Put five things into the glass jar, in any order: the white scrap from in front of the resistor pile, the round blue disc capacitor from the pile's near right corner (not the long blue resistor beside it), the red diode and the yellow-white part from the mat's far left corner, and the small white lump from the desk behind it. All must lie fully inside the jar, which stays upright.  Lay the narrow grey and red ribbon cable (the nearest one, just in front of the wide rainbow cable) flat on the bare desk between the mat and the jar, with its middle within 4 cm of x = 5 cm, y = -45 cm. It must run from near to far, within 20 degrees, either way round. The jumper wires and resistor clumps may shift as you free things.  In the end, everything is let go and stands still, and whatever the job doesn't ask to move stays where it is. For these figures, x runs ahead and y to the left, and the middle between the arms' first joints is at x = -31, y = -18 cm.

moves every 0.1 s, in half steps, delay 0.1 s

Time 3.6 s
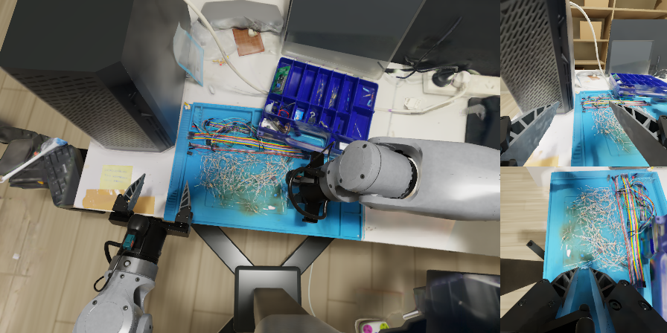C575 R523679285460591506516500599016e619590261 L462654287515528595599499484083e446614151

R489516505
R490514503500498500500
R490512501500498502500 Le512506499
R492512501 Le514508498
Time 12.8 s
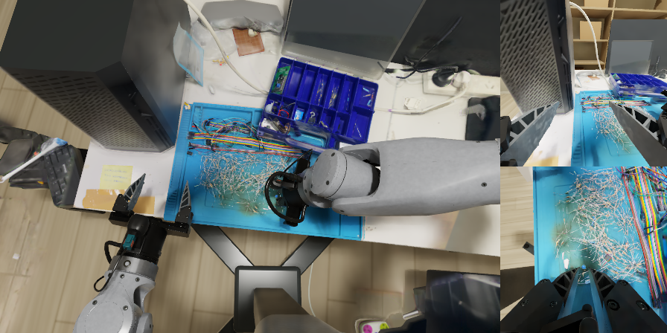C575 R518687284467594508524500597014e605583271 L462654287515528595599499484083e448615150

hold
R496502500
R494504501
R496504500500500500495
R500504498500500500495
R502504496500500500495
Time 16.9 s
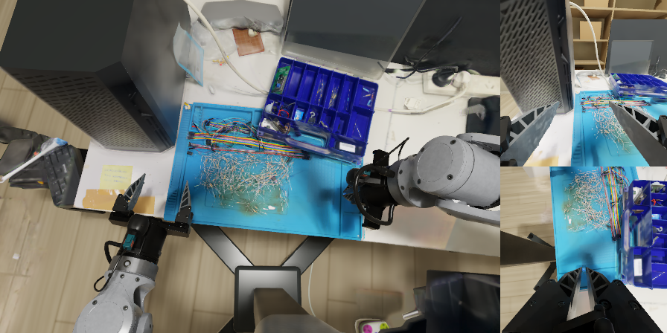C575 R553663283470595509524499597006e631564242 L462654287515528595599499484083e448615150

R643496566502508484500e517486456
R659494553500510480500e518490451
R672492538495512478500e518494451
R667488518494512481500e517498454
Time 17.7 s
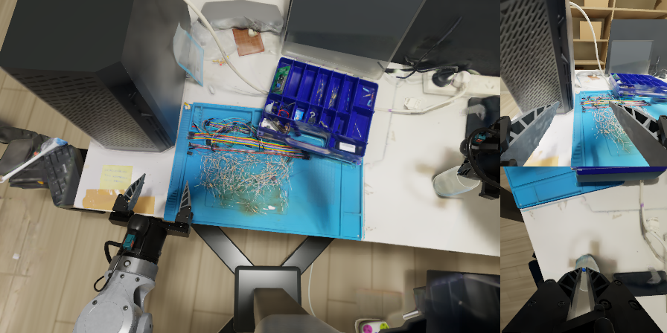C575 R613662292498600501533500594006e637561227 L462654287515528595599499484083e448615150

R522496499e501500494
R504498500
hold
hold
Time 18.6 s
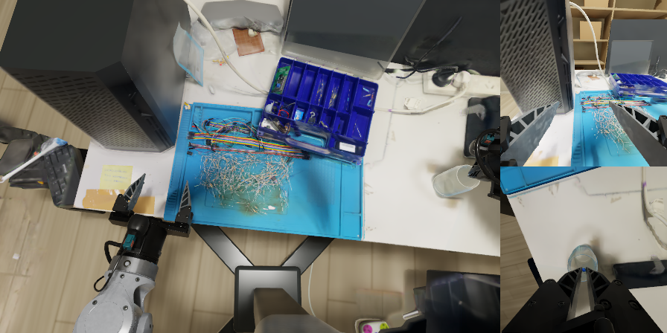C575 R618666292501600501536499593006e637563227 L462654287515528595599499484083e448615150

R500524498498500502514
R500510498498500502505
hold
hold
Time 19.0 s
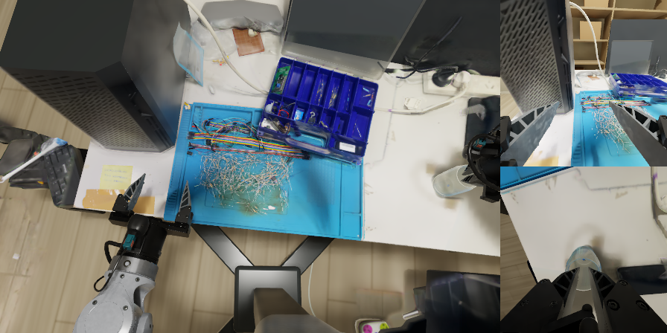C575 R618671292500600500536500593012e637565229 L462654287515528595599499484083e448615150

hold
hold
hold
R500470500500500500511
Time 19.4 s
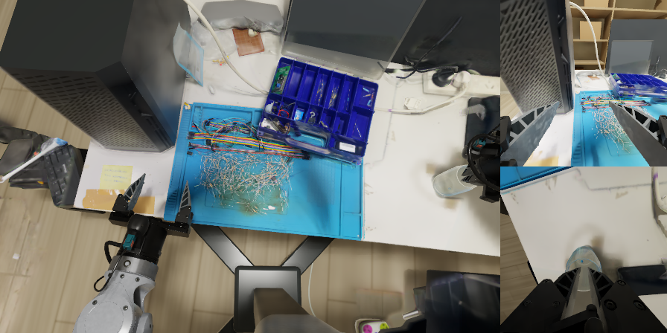C575 R618671292500600500536500593011e637565228 L462654287515528595599499484083e448615150

R500442500500500500511
R501414506504498500507
R501402506
R499434510
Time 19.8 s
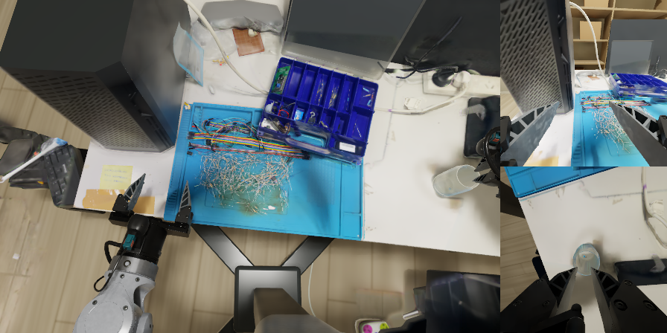C575 R618659290499600498536502593021e637562225 L462654287515528595599499484083e448615150

R501476508
hold
hold
hold
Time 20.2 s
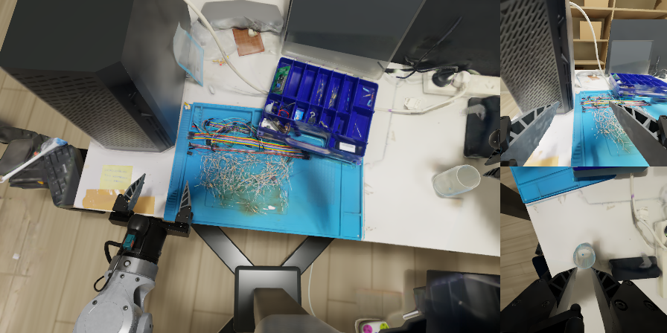C575 R618653292500600500535500594022e637559223 L462654287515528595599499484083e448615150

hold
R490502503e499498506
R463510510504492502500e494494517
R424522517507482507500e486490534
R383534514507474511500e480490551
R349546504506470515500e476494565
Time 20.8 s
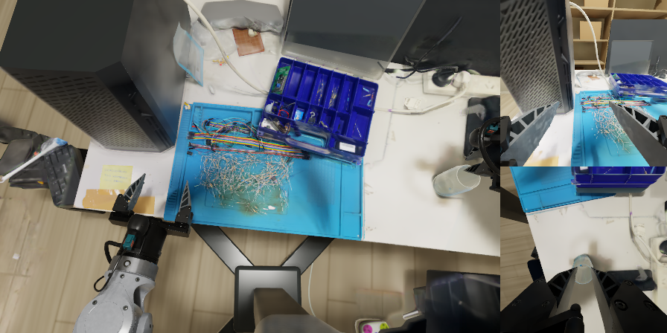C575 R607656295496600505528496596022e635558227 L462654287515528595599499484083e448615150

R321556483505470522500e471504576
R306558461501472526500e467514580
R303554437497474529500e465524581
R315544421493478529500e465532577
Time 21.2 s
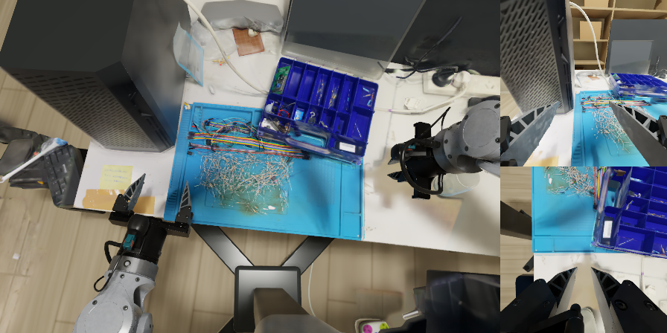C575 R570665293477597509511494599022e630559241 L462654287515528595599499484083e448615150

R343532416491484527500e469534564
R380522426490490521500e476532549
R427514448493494513500e483522530
R471506475497496504500e493510513
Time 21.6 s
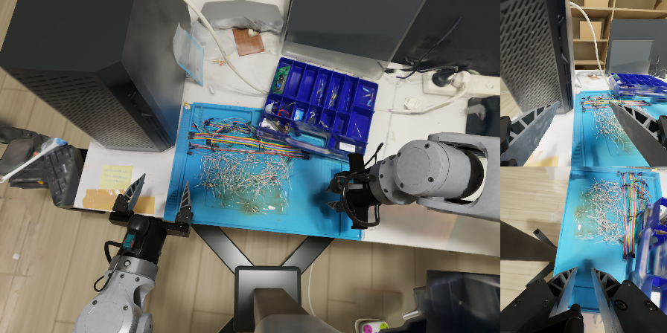C575 R541670279460592502503499600022e624565252 L462654287515528595599499484083e448615150

R493502493
hold
hold
hold
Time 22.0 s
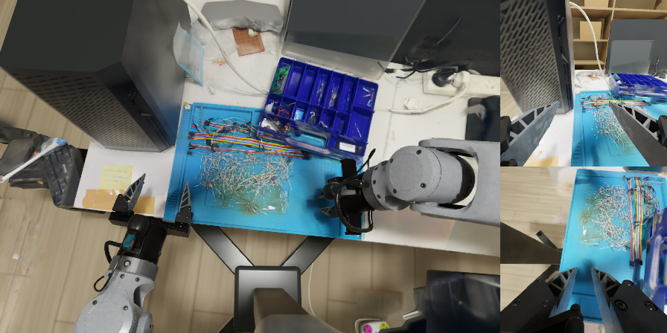C575 R539671277459591500501500600022e623566254 L462654287515528595599499484083e448615150

R474514501500502496495
R452528500501502490495
R439536495499498488500
R437536493499498488500
R439536495499498488500
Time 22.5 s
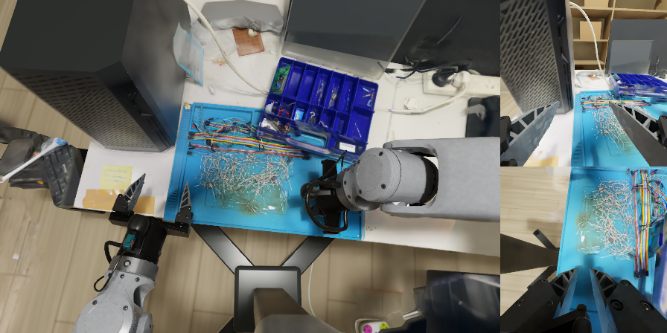C575 R530676278466594502504500600018e613569263 L462654287515528595599499484083e448615150

R437536493499498488500
R437536497499498488500
R437536493499498488500
R457532495499498494500
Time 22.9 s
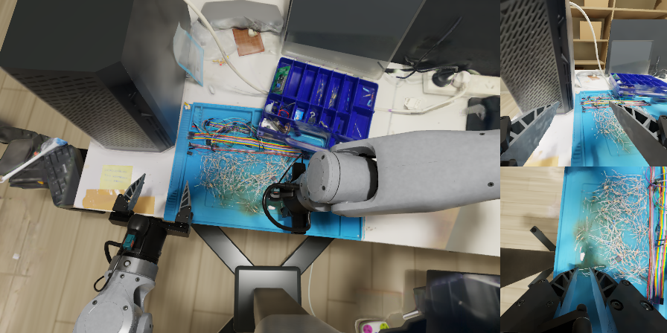C575 R518682278474597501504500600018e599574273 L462654287515528595599499484083e448615150

R477526495
R496520498
R500516498e486498504
R500508500500500500495e488494503
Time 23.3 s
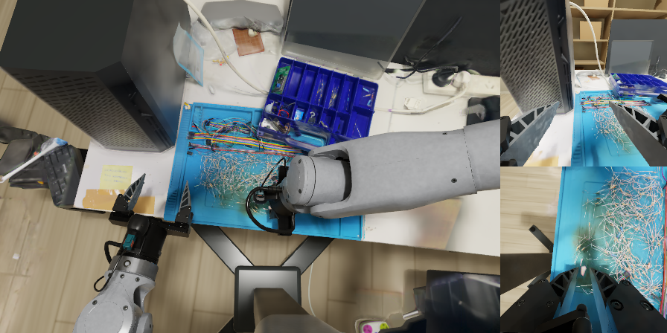C575 R514687278475597500503501600017e593578276 L462654287515528595599499484083e448615150

R500500500
R500500500500500500504
hold
hold
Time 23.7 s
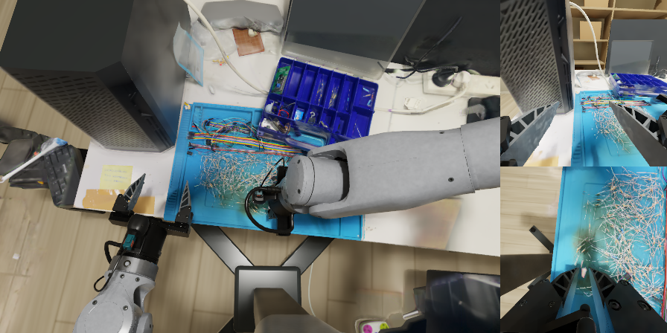C575 R513687278475597500503501600017e592577276 L462654287515528595599499484083e448615150

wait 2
R504502502
R504504502
R504504502500500500495
R504502502500500500495
R504502500500502498493
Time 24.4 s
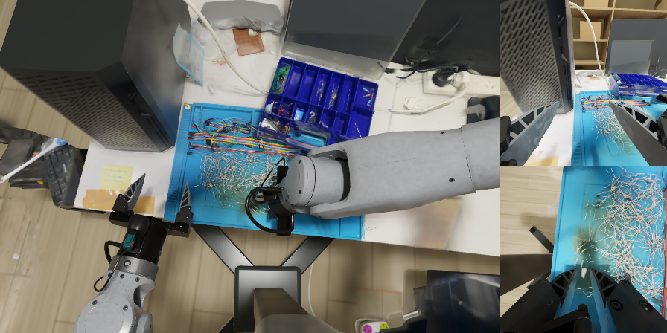C575 R513687278474597500503500600016e592577276 L462654287515528595599499484083e448615150

R504502500500500498494
R504502498500500500495
R502502498498500500495
R502502498498500500495
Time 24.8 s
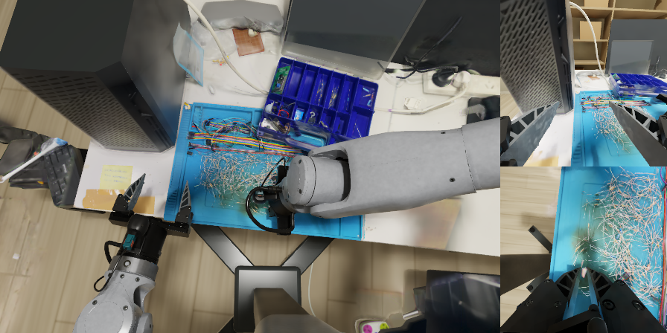C575 R513687278475597501503500600009e592577276 L462654287515528595599499484083e448615150

R502502498500500498495
R502502498500500498506
R502492498
R502482498
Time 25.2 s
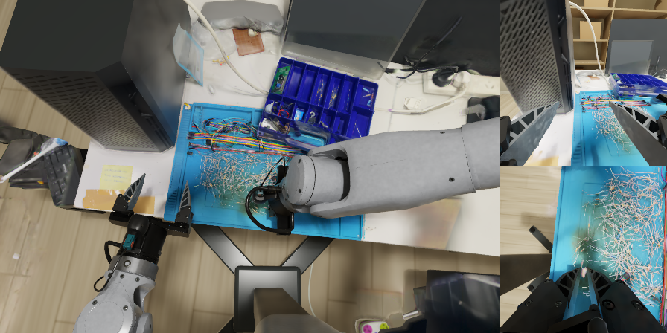C575 R513687278475597500503501600009e592576276 L462654287515528595599499484083e448615150

R500444500
R500410504
R531414508
R563434509e561430454
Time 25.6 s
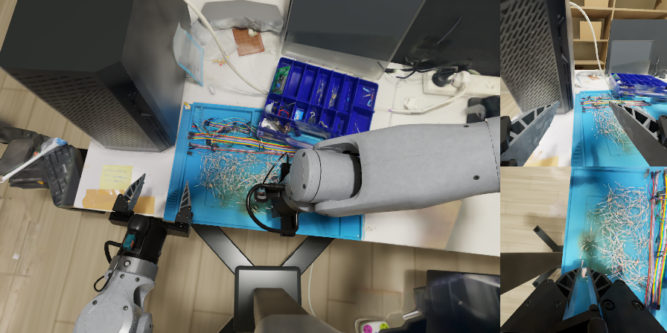C575 R515676277476597499503502600009e596569273 L462654287515528595599499484083e448615150

R575454507e563440450
R567464508
R557472505
R533482504
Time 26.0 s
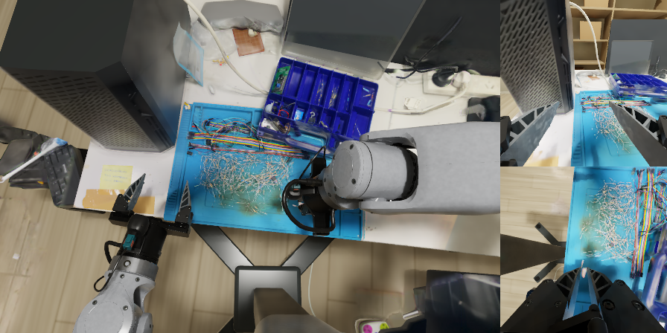C575 R529668277476597499502501600009e607560265 L462654287515528595599499484083e448615150

R525484505
R526484501
R527486503
R521488504
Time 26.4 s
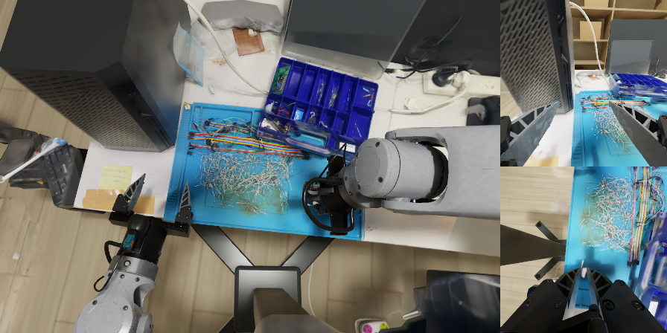C575 R535665277476597499503501600009e612557260 L462654287515528595599499484083e448615150

R516490502e510482483
R512490503e506484485
R510490503
R508492503
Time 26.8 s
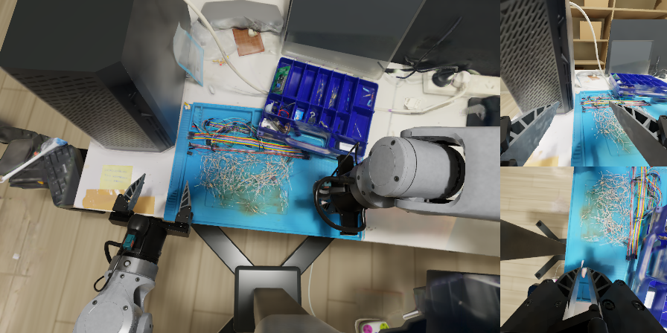C575 R539664277476597500503501600009e615555257 L462654287515528595599499484083e448615150

R508494501
R508494501
R508494501
R504494502
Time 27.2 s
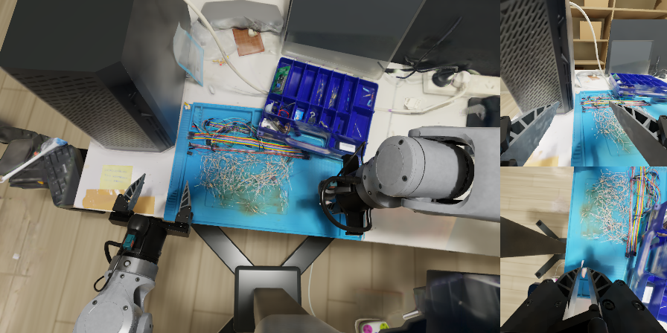C575 R541663277476597500503501600009e616555255 L462654287515528595599499484083e448615150

R500496502
R498496502
R498498502
R498498502
R498498502
hold
R509496511e505500493
R538494534504506498500e518496480
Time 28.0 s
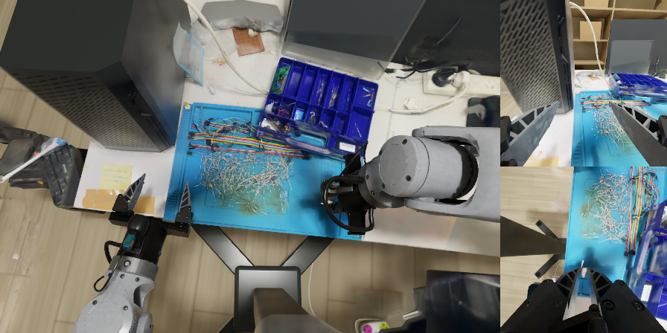C575 R542662277476597500503501600009e617554254 L462654287515528595599499484083e448615150

R580492565507514493500e530494464
R621488582509518489500e542496449
R653484584509522487500e549500436
R677482569504524485500e552506427
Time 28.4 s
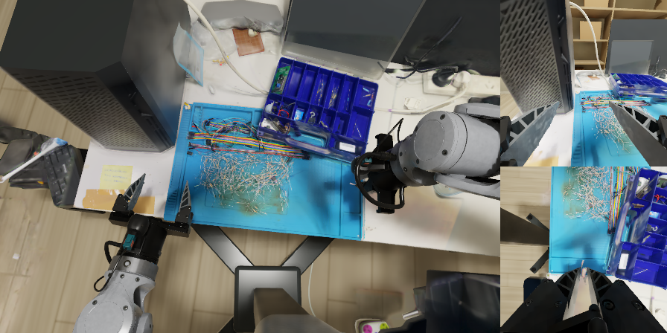C575 R561661289482598505510497599009e623554246 L462654287515528595599499484083e448615150

R691486548500526484500e551516423
R688492522496528486500e548524426
R671498498493526489500e540528433
R643504483493524491500e532530444
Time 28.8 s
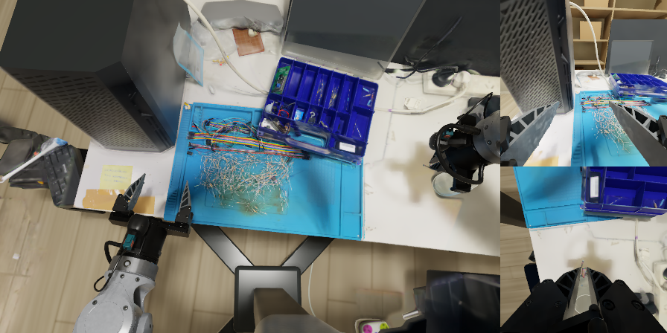C575 R599660295495600504525497597009e632557233 L462654287515528595599499484083e448615150

R606506477493518493500e523526457
R560504483494510497500e513518476
R522502495e505508491
R506500501
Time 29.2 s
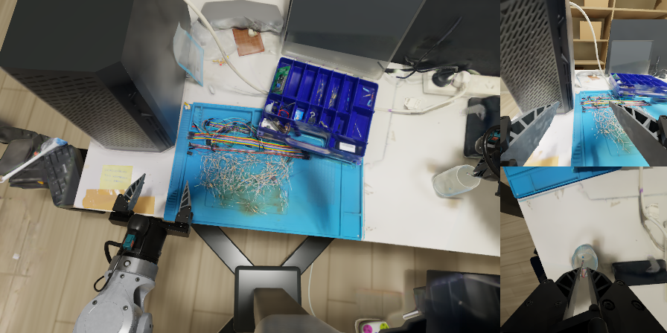C575 R617661291500600500535500594009e637561225 L462654287515528595599499484083e448615150

hold
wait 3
R498522500
R496546500
R496550497
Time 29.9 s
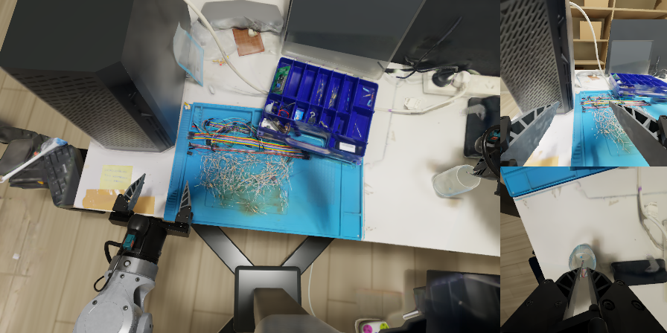C575 R618663292501600501535499594009e637562226 L462654287515528595599499484083e448615150

R497542494
R500524496500502500514
R500510496500502500505
hold
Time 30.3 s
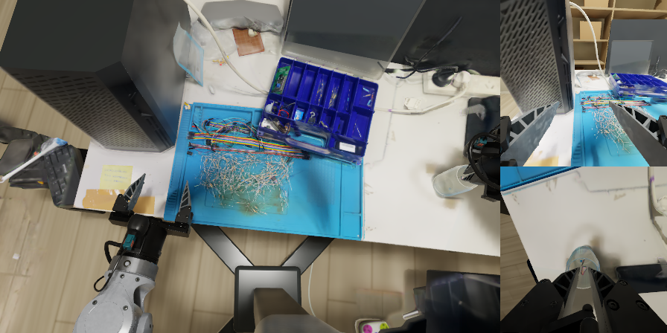C575 R618669292500600500536500593015e637565228 L462654287515528595599499484083e448615150

hold
hold
hold
hold
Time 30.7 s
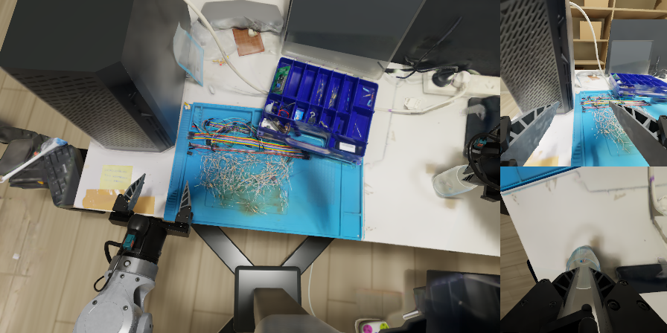C575 R618670292500600500536500593014e637564228 L462654287515528595599499484083e448615150

R500474500
R500446500
R501418508
R501406508
R501438510
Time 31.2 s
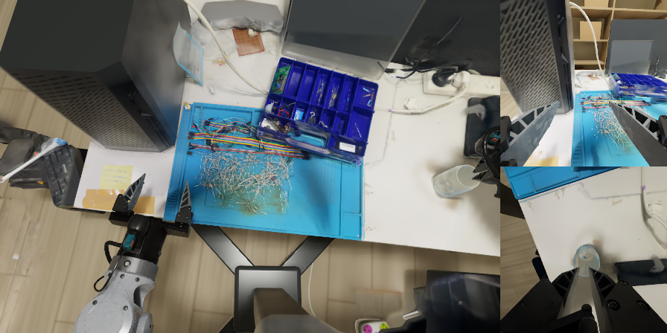C575 R617659291500600499536502593014e637562225 L462654287515528595599499484083e448615150

R503476510
R502496500
hold
hold
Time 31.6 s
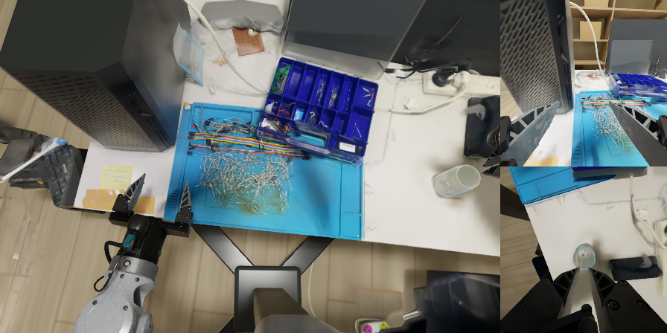C575 R617654292500600500536500593014e637559223 L462654287515528595599499484083e448615150

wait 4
R497498506e497496506
R485492524504496500500e488486520
R467488548510494497500e478474537
R442488567512490497500e465466559
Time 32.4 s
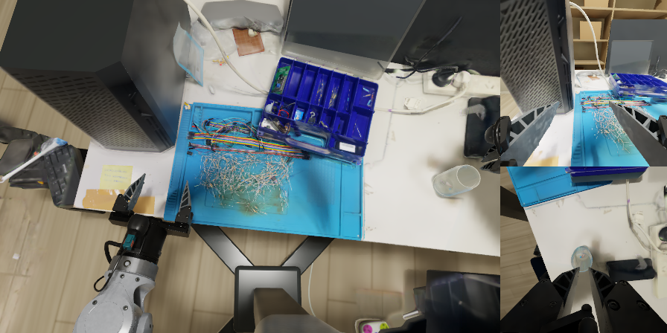C575 R615652295500600503535497594014e635557226 L462654287515528595599499484083e448615150

R409494577514486498500e451464580
R369508582512482503500e439472596
R327524571509478507500e427488611
R289544551506476513500e415506617
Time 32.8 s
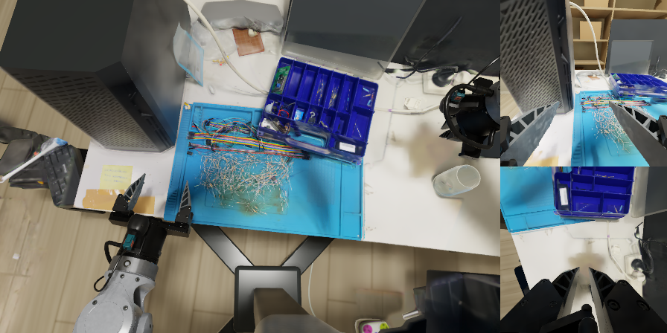C575 R592651312497599514526487596014e625552241 L462654287515528595599499484083e448615150

R261560519502476520500e407524616
R246566484497478525500e404544608
R248564450489480527500e407558596
R270556427485484528500e413564579
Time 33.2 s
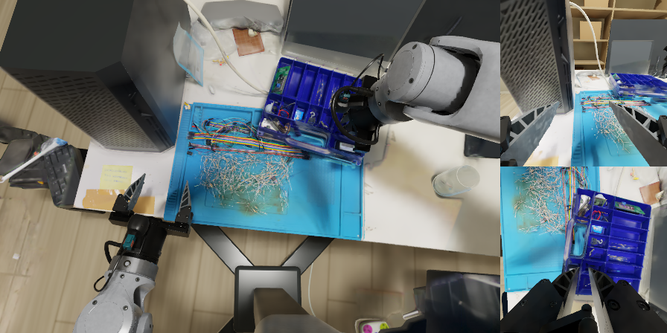C575 R544660315479597514515489598014e608556262 L462654287515528595599499484083e448615150

R305544421487488524500e425562559
R353530429488492518500e440550541
R411518450491494511500e462532523
R465508480497498504500e485514510
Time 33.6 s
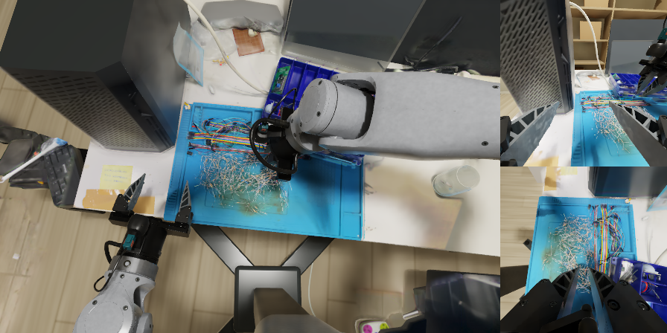C575 R508667302464593504509499600014e594566273 L462654287515528595599499484083e448615150

R492502497
hold
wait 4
R488508522499500492500
R479516543498500484500
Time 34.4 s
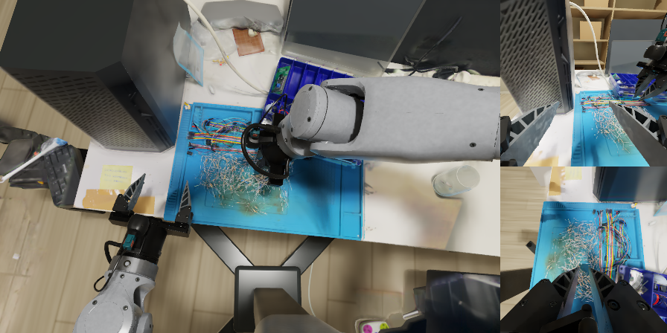C575 R506668301464593503509500600014e591568275 L462654287515528595599499484083e448615150

R469522548498500480500
R469528546499498478500
R472540534500498484500
R472550521501498492500
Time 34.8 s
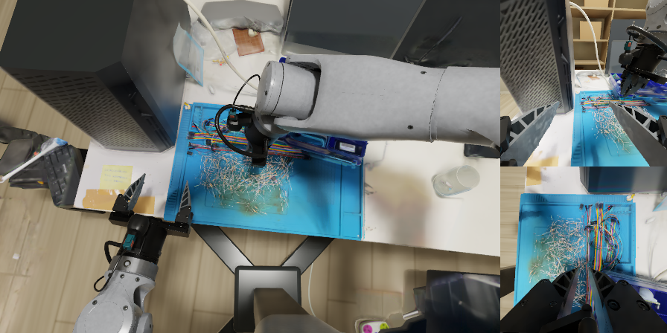C575 R501673310477597502509500600014e576571278 L462654287515528595599499484083e448615150

R481560508
R484562500e462536503
R492548497e472524501
R498532498
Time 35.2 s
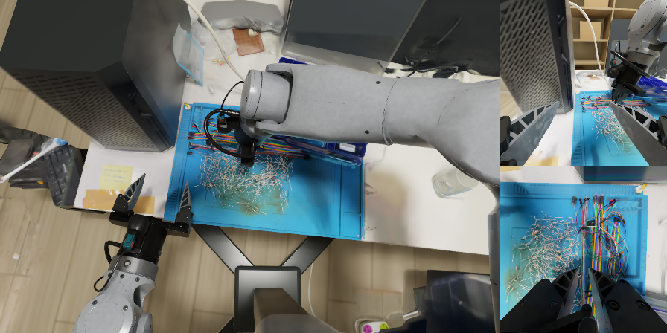C575 R497683313479598502509500600014e567577279 L462654287515528595599499484083e448615150

R500520500
R502516500
R502508500500500500495
R502504500500500500495
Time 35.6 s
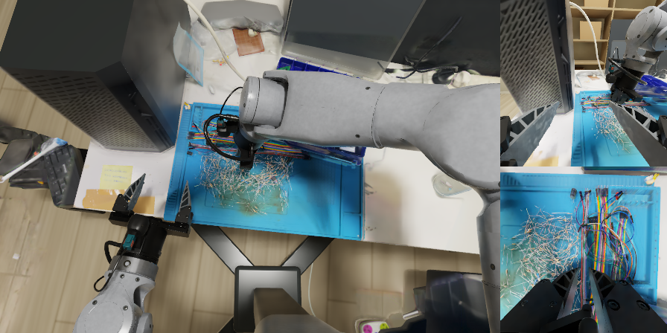C575 R496687313479598502509500600013e566580279 L462654287515528595599499484083e448615150

R502504498498500500493
R502504498498500500494
R502504496500500498495
R502504496500500498495
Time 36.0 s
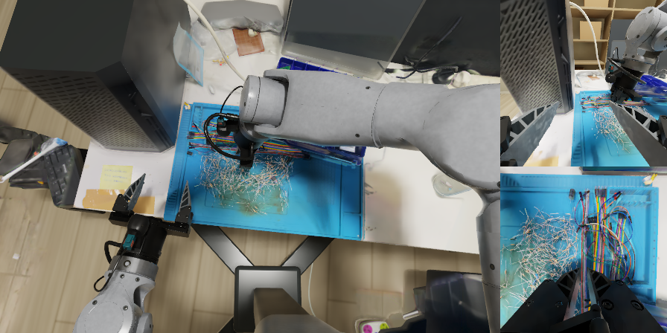C575 R496687313479598502509500600008e566580279 L462654287515528595599499484083e448615150

R502504498500498500495
R503492496500498500504
R503482494
R510482479
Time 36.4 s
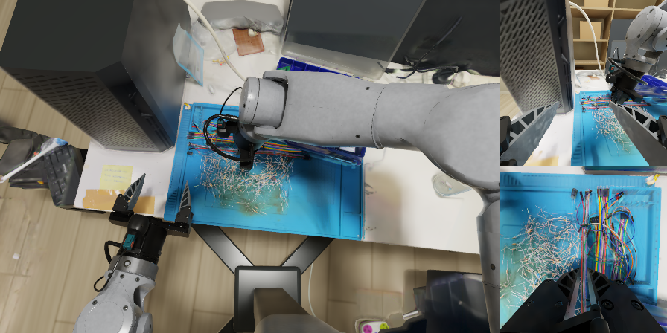C575 R496687312479598502508500600008e566579279 L462654287515528595599499484083e448615150

R514486464
R518492451
R518494451
R529474458498506500500
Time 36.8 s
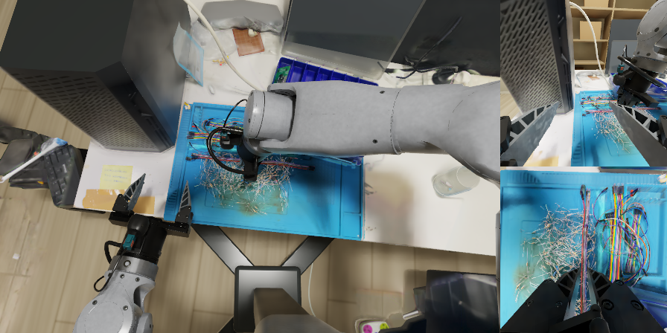C575 R499685304479598502508500600008e571575279 L462654287515528595599499484083e448615150

R538454463498510500500
R546430482502514502500e554432481
R553416490502516502500e555420473
R537442504504510500500
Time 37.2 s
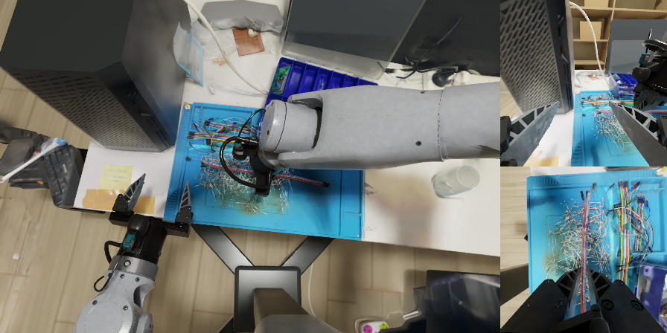C575 R506676296479598502516501599008e580568277 L462654287515528595599499484083e448615150

R513478509
R502496502
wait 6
R526492501500516500500
R553484502500532500500
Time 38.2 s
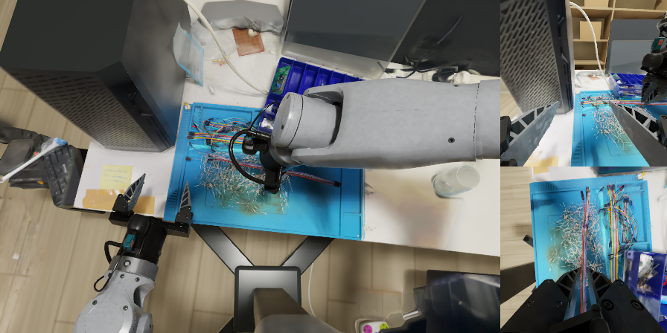C575 R511671297480598505521500598008e585562274 L462654287515528595599499484083e448615150

R565478502500536500500
R567478502500536500500e547468472
R565480504500538500500e543466469
R567480508502538500500
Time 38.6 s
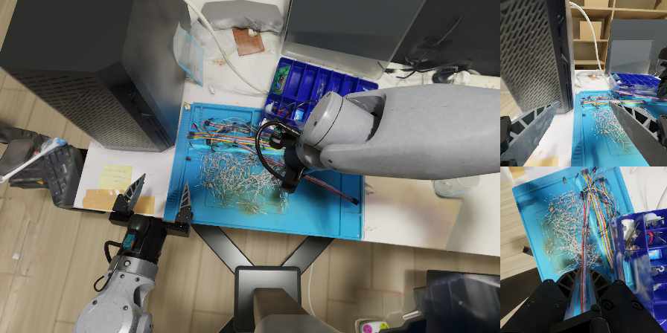C575 R523667297482598509546501589008e595558270 L462654287515528595599499484083e448615150

R567482506502536500500
R569486504500536500500
R569490504500536502500
R571492506500536502500
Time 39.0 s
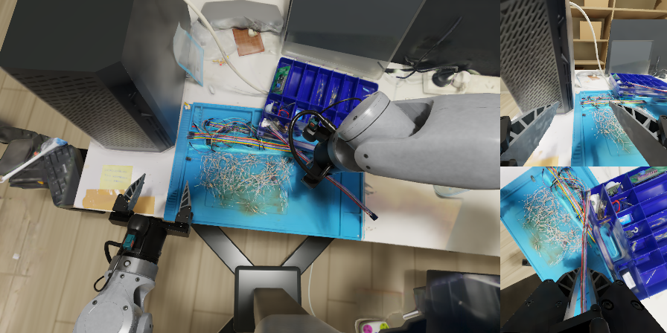C575 R537664298485598514568500573008e605555264 L462654287515528595599499484083e448615150

R571494506500534500500
R569496508502534500500
R569500506502534500500
R571502504500534500500
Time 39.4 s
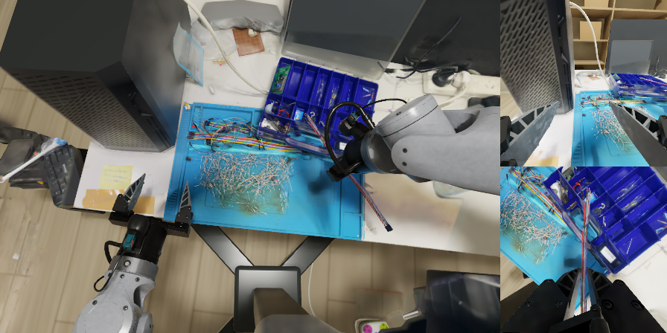C575 R551663299489598517584500554008e614554257 L462654287515528595599499484083e448615150

R571502504500534502500
R569502506500534502500
R569502506500534500500
R569502508502534500500
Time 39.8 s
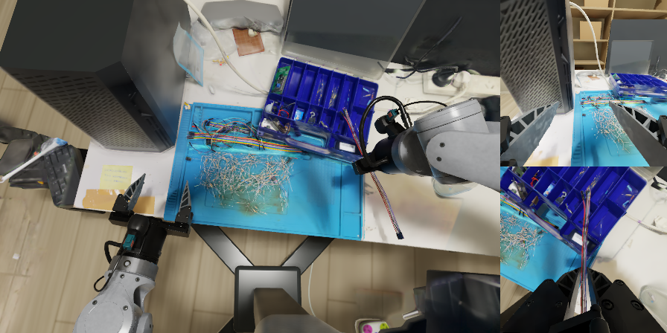C575 R566664299494598519595500532008e622556249 L462654287515528595599499484083e448615150

R569504506502534502500
R569508504500536502500
R563520507500534500500
R559530509500530500500
